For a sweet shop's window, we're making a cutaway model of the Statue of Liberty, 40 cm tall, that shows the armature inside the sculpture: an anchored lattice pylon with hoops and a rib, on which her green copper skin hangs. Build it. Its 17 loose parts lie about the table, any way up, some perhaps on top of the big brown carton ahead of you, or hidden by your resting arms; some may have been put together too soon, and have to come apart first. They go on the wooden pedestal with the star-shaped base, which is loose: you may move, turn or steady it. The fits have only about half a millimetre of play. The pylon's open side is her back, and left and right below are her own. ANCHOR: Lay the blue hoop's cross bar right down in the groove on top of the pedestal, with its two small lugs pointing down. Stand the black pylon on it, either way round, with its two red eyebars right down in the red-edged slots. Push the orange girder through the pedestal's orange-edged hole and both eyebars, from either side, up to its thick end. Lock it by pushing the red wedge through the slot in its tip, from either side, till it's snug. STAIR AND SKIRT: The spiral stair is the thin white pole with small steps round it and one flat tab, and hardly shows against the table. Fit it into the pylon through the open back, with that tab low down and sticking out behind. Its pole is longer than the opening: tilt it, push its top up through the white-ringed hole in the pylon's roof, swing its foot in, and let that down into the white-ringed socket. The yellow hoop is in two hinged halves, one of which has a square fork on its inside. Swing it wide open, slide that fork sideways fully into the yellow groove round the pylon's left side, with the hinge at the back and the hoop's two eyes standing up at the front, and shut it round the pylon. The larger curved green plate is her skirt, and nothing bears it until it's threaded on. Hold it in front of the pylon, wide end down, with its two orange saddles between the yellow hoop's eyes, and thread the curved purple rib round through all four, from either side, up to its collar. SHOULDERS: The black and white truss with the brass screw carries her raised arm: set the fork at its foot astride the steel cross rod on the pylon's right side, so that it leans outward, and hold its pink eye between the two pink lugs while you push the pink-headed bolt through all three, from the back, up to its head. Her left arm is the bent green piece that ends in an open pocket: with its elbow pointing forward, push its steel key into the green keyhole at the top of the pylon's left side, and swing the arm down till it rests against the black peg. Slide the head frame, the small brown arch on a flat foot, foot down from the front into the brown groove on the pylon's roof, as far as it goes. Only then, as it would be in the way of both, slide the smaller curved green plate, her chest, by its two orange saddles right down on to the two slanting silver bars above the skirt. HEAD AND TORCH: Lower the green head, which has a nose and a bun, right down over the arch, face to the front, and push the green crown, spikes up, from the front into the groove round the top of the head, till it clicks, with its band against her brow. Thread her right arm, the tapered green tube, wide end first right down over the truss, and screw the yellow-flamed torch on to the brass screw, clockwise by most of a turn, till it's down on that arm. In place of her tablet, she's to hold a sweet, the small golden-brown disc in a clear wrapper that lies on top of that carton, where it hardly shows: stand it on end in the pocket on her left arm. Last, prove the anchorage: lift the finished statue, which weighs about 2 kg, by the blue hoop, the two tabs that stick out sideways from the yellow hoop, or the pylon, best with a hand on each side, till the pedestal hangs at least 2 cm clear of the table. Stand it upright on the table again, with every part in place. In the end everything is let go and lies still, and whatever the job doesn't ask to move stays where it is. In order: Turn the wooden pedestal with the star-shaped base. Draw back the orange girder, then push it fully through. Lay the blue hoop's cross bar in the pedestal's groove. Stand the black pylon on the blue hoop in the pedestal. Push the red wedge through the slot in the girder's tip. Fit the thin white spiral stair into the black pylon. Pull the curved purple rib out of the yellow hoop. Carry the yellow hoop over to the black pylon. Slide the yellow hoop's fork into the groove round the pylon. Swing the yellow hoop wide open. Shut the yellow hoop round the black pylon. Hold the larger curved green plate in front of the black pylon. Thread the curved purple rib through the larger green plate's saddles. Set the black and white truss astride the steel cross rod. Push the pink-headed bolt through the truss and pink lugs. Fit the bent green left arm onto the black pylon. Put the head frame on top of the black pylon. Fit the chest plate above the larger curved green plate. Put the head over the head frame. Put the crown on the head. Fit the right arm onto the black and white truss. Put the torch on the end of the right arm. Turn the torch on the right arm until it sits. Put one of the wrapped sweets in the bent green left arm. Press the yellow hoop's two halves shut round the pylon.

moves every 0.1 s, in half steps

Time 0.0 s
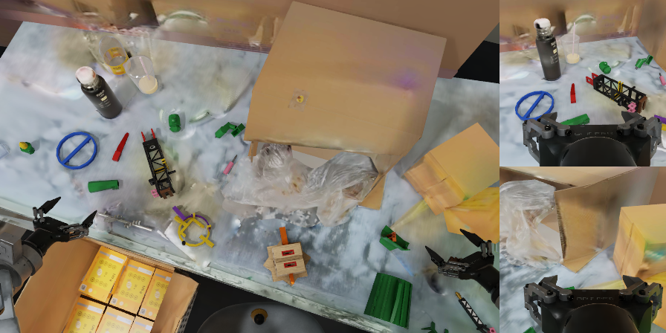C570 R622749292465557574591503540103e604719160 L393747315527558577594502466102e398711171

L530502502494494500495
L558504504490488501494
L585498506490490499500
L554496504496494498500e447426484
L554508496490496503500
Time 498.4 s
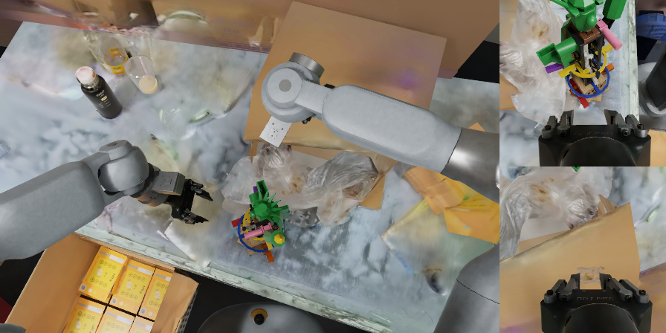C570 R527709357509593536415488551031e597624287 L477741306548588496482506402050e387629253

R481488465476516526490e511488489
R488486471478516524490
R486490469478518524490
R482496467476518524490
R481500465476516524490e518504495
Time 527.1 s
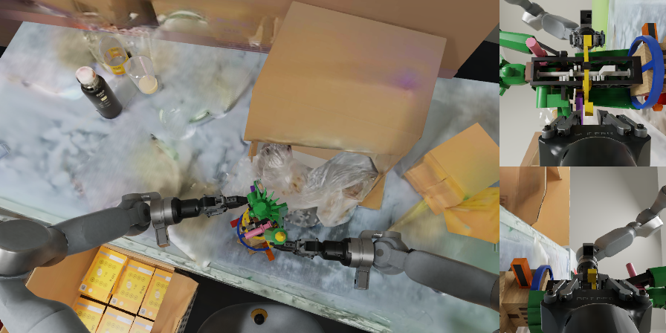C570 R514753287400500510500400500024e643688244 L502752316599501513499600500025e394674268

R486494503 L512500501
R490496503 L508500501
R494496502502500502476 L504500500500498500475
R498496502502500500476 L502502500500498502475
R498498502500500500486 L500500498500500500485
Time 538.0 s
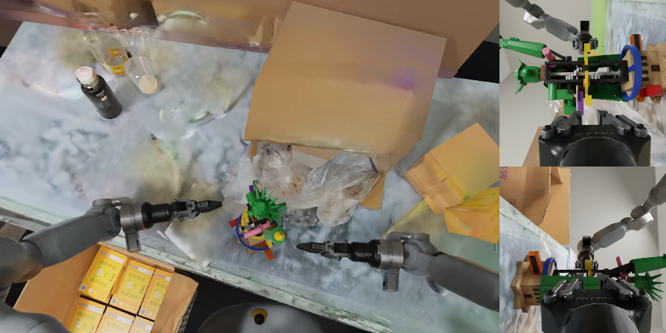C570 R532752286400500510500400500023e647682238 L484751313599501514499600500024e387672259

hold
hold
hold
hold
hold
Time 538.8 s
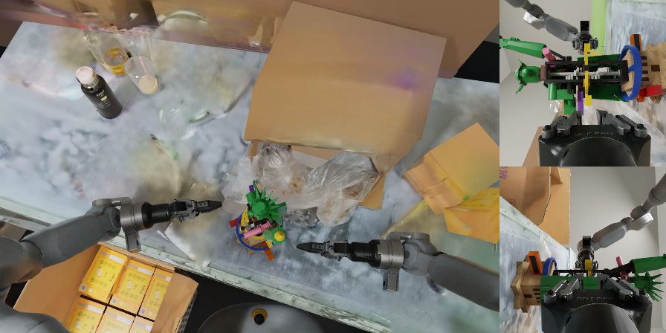C570 R532752286400500510500400500023e647682238 L484751313599501514499600500024e387672259

done
